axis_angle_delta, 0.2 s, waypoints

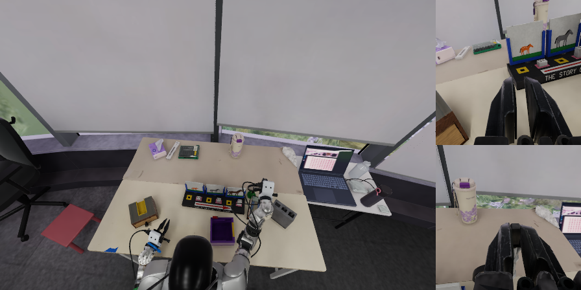R 413 -282 277, 99 -10 -13, -9 -99 8, 9. L 222 188 121, 96 -27 0, -27 -95 -13, 11. Camera -56 -62 1019, 67 3 -74, 8 -100 3

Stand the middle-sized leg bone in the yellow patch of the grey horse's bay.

right position: 0.5 5.7 0.2; rotation: 0.03 -0.15 0.99 15.7; gripper: 0.0
left position: 1.7 -5.4 3.2; rotation: 0.29 -0.64 -0.71 12.0; gripper: 2.1
